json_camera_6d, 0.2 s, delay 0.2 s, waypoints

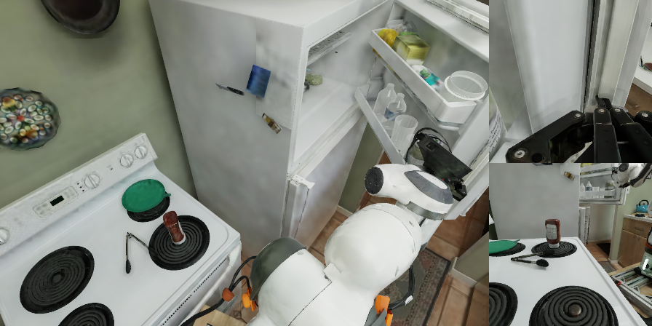R 637 56 777, 93 4 36, 25 66 -71, 0. Camera 965, -2 -72 -70
{"arm": {"position": [0.637, 0.056, 0.777], "rotation": [0.264, -0.750, -0.607, 0.250, 0.661, -0.708], "gripper": 0.000}}

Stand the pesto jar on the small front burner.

{"arm": {"position": [0.642, 0.064, 0.775], "rotation": [0.279, -0.743, -0.608, 0.251, 0.668, -0.701], "gripper": 0.000}}
